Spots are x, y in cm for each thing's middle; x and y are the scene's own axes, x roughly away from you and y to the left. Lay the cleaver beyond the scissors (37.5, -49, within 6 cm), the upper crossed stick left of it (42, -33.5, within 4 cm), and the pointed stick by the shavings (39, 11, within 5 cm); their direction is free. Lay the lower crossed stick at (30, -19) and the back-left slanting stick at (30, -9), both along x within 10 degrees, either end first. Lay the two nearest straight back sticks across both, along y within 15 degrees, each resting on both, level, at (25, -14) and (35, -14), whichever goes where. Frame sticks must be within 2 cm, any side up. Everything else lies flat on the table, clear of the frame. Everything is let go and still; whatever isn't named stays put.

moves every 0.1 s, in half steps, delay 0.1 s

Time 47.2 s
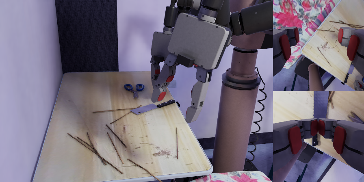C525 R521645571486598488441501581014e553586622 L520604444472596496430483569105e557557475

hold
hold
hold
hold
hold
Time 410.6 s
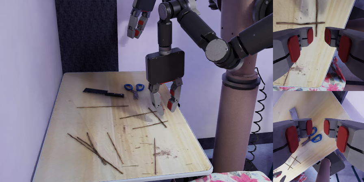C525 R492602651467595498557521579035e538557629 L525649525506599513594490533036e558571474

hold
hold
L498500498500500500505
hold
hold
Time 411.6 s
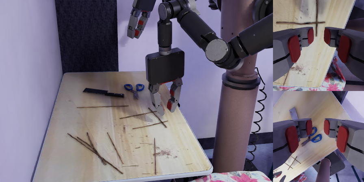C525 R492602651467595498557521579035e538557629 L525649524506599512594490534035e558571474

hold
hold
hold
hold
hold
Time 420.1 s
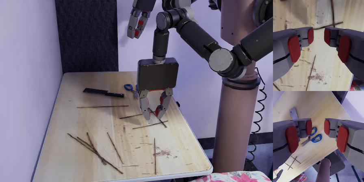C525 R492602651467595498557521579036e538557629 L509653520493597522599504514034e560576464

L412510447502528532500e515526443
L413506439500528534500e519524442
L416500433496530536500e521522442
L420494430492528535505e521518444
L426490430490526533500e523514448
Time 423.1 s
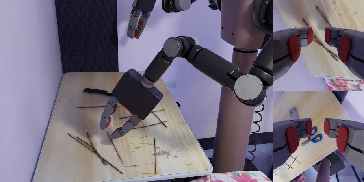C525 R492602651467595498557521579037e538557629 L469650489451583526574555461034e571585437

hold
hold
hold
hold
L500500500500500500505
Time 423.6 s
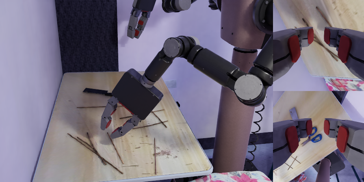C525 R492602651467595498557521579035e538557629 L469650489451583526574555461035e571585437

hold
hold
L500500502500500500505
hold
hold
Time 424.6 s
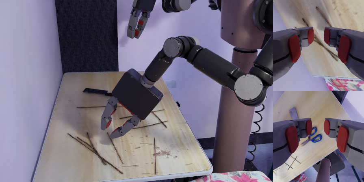C525 R492602651467595498557521579036e538557629 L469650489451583526574555461035e571585437

hold
hold
hold
hold
hold
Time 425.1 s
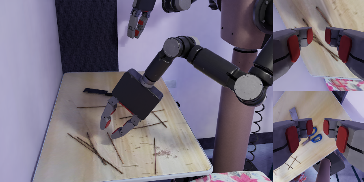C525 R492602651467595498557521579035e538557629 L469650489451583526574555461037e571585437

hold
L500500500500500500505
hold
hold
hold
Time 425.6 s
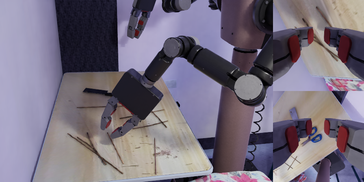C525 R492602651467595498557521579037e538557629 L469650489451583526574555461034e571585437

hold
hold
hold
L500500500500500500505
hold
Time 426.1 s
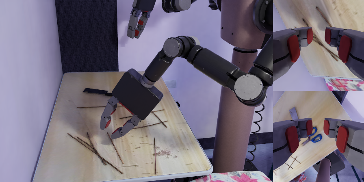C525 R492602651467595498557521579034e538557629 L469650489451583526574555461037e571585437

hold
hold
hold
hold
hold
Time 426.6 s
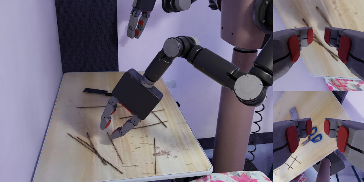C525 R492602651467595498557521579037e538557629 L469650489451583526574555461033e571585437

L500500500500500500505
hold
hold
hold
hold
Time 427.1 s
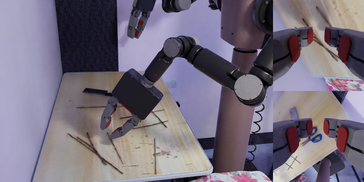C525 R492602651467595498557521579034e538557629 L469650489451583526574555461036e571585437

hold
hold
L500500500500500500506
hold
hold
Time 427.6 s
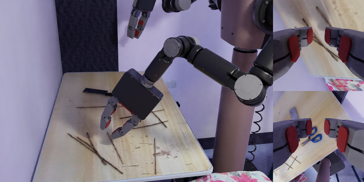C525 R492602651467595498557521579037e538557629 L469650489451583526574555461034e571585437

hold
hold
hold
hold
L500500500500500500505
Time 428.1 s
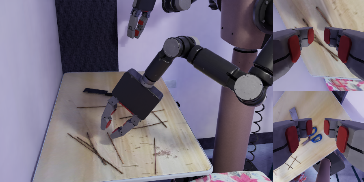C525 R492602651467595498557521579034e538557629 L469650489451583526574555461035e571585437

hold
hold
L500500500500500500505
hold
hold
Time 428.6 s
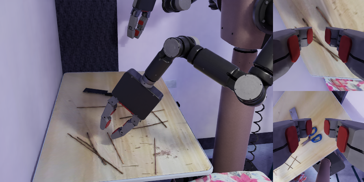C525 R492602651467595498557521579037e538557629 L469650489451583526574555461035e571585437

hold
hold
hold
L500512500
L500524502
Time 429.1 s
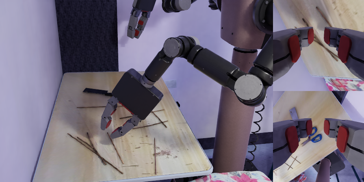C525 R492602651467595498557521579035e538557629 L469650489451583526573556461035e571586437

L500528504
L500528504
L500530502
L502530502
L502528502
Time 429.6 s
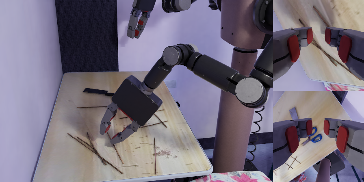C525 R492602651467595498557521579036e538557629 L469657490450583526573556461037e572588438

L504526500
L506526497498500498505
L506516497
L502504498
L507500491
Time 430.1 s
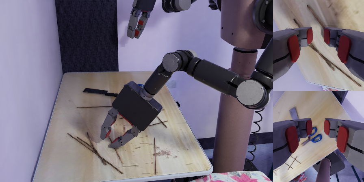C525 R492602651467595498557521579035e538557629 L469661490451583526573556461034e574590439

L515500480
L517502476
L517502474
L517502474
L517502476
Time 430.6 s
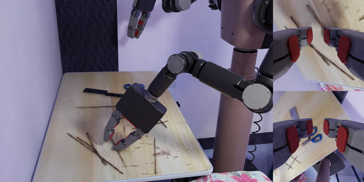C525 R492602651467595498557521579035e538557629 L473661485451583526573556461035e577591435

L517502476
L515502476
L510502483
L512500483
L515500478
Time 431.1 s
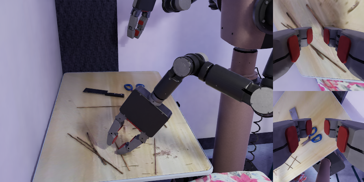C525 R492602651467595498557521579036e538557629 L476661480451583526573556461035e581592430

L515502474
L517502476500502500500
L517500476
L517502474
L510502483
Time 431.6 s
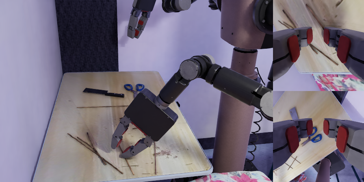C525 R492602651467595498557521579035e538557629 L481661474451583526573556460035e585592425

L510502483
L515500478
L517502476
L517502476
L517500476
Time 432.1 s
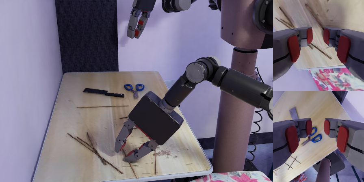C525 R492602651467595498557521579036e538557629 L484661468451583526573556460035e589592421

L517500476
L512502483
L512502483
L515500480
L515502476
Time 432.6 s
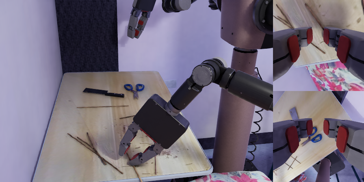C525 R492602651467595498557521579035e538557629 L488661463451583526573556460035e593591417

L515502476
L517502474
L517502474
L512502483
L512500485
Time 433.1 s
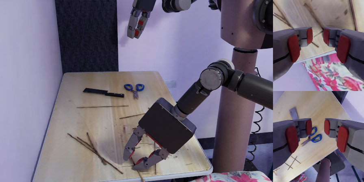C525 R492602651467595498557521579037e538557629 L491661457451583526573556460035e598590414

L515500480500502500500
L510502485
L505502493
L502500496
L498486498
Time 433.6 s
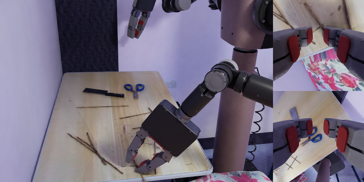C525 R492602651467595498557521579034e538557629 L494661454451583527573556460035e601588411

L494472501
L494442501
L498418502
L496446500
L496484500
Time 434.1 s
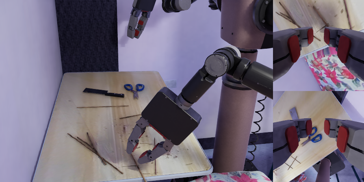C525 R492602651467595498557521579037e538557629 L493650454451583526573555460035e598584409

hold
hold
hold
hold
hold
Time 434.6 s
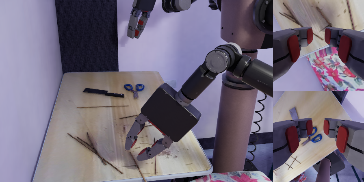C525 R492602651467595498557521579034e538557629 L493648454451583526572556459036e597583409

hold
L500500500500500500505
hold
hold
L500500500500500500505
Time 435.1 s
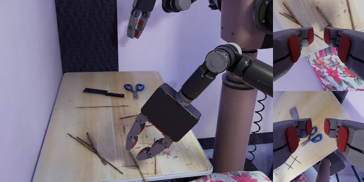C525 R492602651467595498557521579037e538557629 L493648454451583526573556460034e597583409

hold
hold
hold
hold
hold
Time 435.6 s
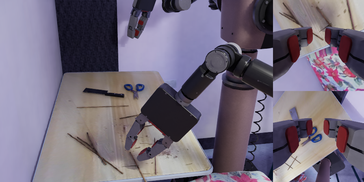C525 R492602651467595498557521579034e538557629 L493648454451583526573556460036e597583409

hold
L500500500500500500505
hold
hold
hold
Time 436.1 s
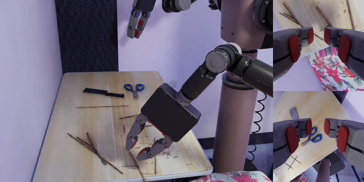C525 R492602651467595498557521579037e538557629 L493648454451583526573556460033e597583409

hold
hold
hold
L500498498500500500505
hold
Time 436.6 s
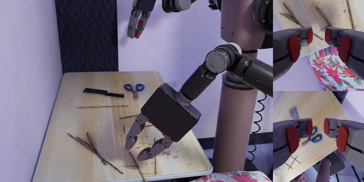C525 R492602651467595498557521579034e538557629 L493649454451583527573556460037e597583409

hold
hold
hold
hold
hold
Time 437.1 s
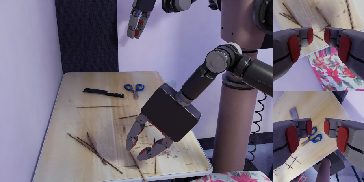C525 R492602651467595498557521579037e538557629 L493649454451583527573555460033e597583409

L500500500500500500506
hold
hold
hold
hold
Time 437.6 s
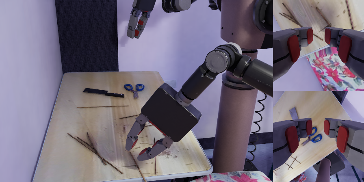C525 R492602651467595498557521579035e538557629 L493649454451583527573555460037e597583409

hold
hold
L500500500500500500505
hold
hold
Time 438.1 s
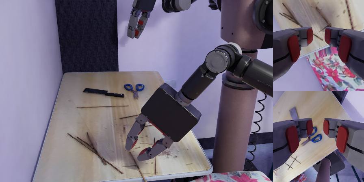C525 R492602651467595498557521579035e538557629 L493649454451583527573555460034e597583409

hold
hold
hold
hold
L500500502500500500505
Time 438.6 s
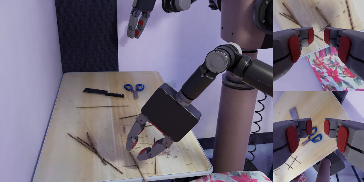C525 R492602651467595498557521579035e538557629 L493649454451583527573555460034e597583409

hold
hold
hold
hold
hold
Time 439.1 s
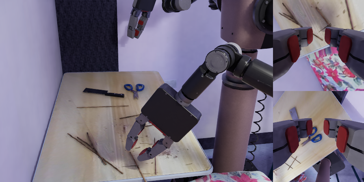C525 R492602651467595498557521579036e538557629 L493649454451583527573555460035e597583409

hold
L500500500500500500506
hold
hold
hold
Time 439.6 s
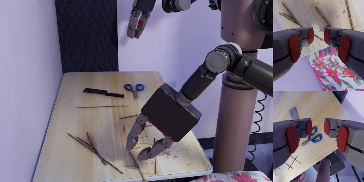C525 R492602651467595498557521579036e538557629 L493649454451583527573555460035e597583409

hold
hold
hold
hold
hold
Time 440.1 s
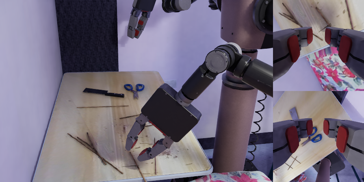C525 R492602651467595498557521579035e538557629 L493649454451583527573555460036e597583409

hold
L500500500500500500505
hold
hold
hold
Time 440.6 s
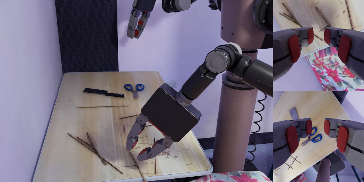C525 R492602651467595498557521579036e538557629 L493649454451583527573555460033e597583409

hold
hold
hold
L497502490500496500505e500502502
L489508462501486494500e489502507
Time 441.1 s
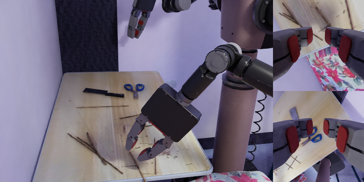C525 R492602651467595498557521579035e538557629 L493649454451583526573555460037e596583409

L482516433501474488500e474500515
L480516415502462482500e463500522
L491520412505456476500e452498528
L503518426509454475500e449494534
L519520446512452471500e447490536
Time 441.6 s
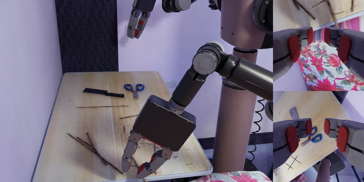C525 R492602651467595498557521579035e538557629 L492654435460590515590542487033e588583414

L532518470514456467506e445484536
L539512495516464470500e449480536
L539506511515472474500e460482531
L534504518511480479500e469484524
L520500515506488487500e480488516
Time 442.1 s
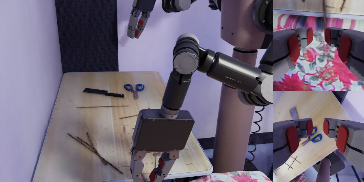C525 R492602651467595498557521579035e538557629 L501658430481597515596515523037e577579423

L507498507503496494500e491494507
hold
L500500500500500500505
hold
hold
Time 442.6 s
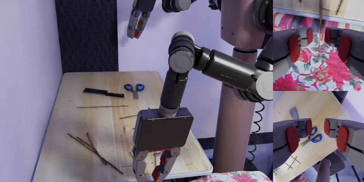C525 R492602651467595498557521579036e538557629 L503658431484597517596511527034e574578424

hold
hold
hold
hold
L500500500500500500505
